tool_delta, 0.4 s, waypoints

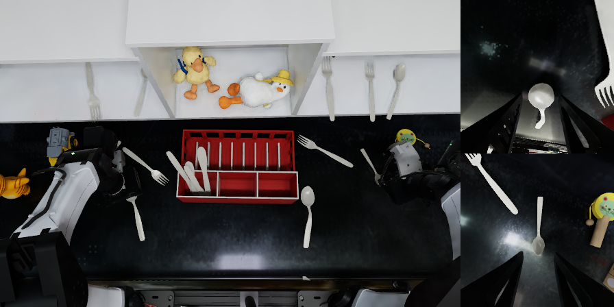R 385 795 151, -13 94 30, 92 0 38, 43. L -282 832 125, 4 100 -7, 94 -2 34, 52. Camera 848, -2 96 27, 100 2 0

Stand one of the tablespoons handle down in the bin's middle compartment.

R500500500500500500501 L493498506502499498485
